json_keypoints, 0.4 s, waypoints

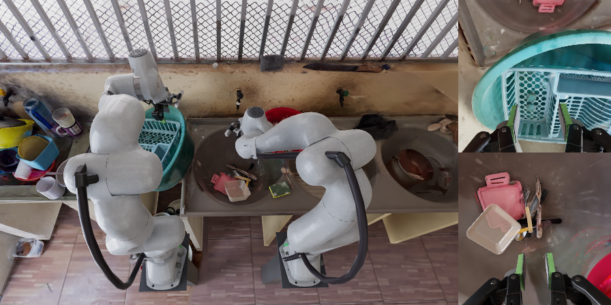R 473 -75 109, 7 5 -100, 87 -49 4, 30. L 546 310 310, -1 -8 -100, -98 20 0, 55. Camera -194 43 1217, 51 -2 -86, -2 -100 2
{"right": {"points": [464.8, -80.1, 229.0, 451.7, -62.6, 108.4, 495.1, -86.8, 110.5]}, "left": {"points": [547.1, 319.0, 430.1, 508.8, 317.5, 310.3, 582.4, 302.2, 310.6]}}

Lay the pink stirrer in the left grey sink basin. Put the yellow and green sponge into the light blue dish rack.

{"right": {"points": [468.3, -117.2, 332.9, 458.2, -96.2, 212.7, 500.9, -121.1, 214.9]}, "left": {"points": [458.7, 216.5, 422.7, 420.3, 209.8, 303.2, 494.7, 202.9, 303.0]}}
